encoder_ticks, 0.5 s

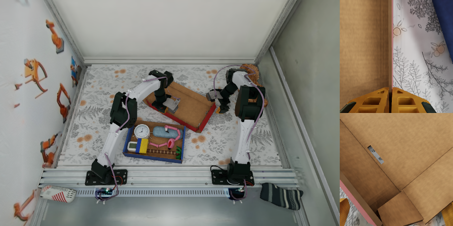R joints -2 136 108 -76 -26 -115, 408 -264 23, -17 45 -88, 95 31 -3, 91. L joints -35 142 126 -81 14 89, 358 28 38, -23 -16 -96, -84 53 11, 2. Camera -179 -1 946, 50 0 -87, 0 -100 0
2020,3597,3282,1189,1751,742,91,1651,3664,3482,1126,2211,3063,2

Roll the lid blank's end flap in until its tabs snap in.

2028,3576,3275,1172,1740,747,92,1654,3665,3497,1197,2213,3053,0
